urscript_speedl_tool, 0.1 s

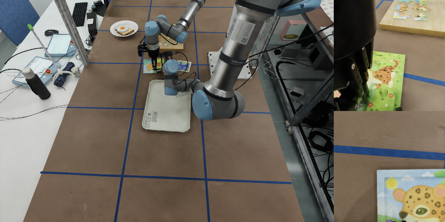R -93 964 1061, 0 100 0, -5 0 100, 11. L -29 965 1041, -16 72 68, 98 1 22, 0. Camera 984, -1 81 59, 100 1 0

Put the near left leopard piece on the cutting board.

speedl(in_tool([0.003, 0.004, -0.010, 0.00, 0.00, 0.00]), a=5) # right
rq_move(255) # right
speedl(in_tool([0.000, 0.000, 0.000, 0.00, 0.00, 0.00]), a=5) # left
rq_move(255) # left
